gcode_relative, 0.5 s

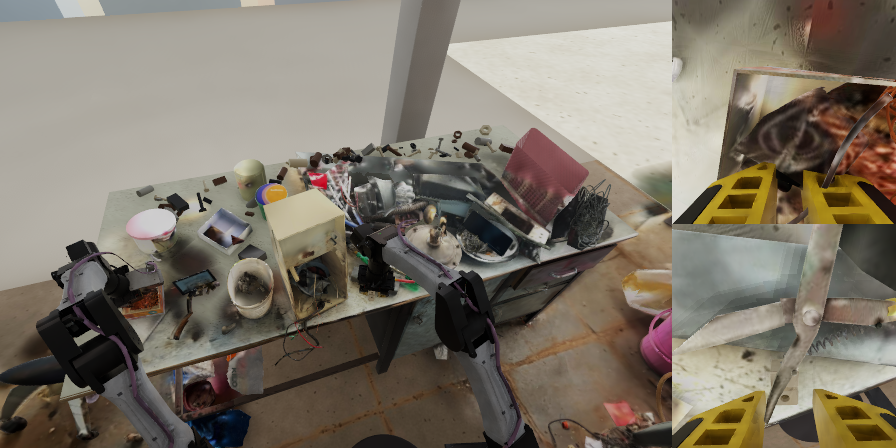R 410 -81 30, 0 -1 -100, -20 -98 1, 28. L 419 596 50, 37 2 -93, -83 -43 -34, 13. Camera -61 63 856, 67 -4 -74, -4 -100 2

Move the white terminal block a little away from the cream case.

T1 G91 G1 X0.4 Y-0.1 Z-0.4 A0.0 B0.0 C0.0 S26.9
T2 G91 G1 X0.0 Y0.0 Z0.0 A0.0 B0.0 C0.0 S0.0
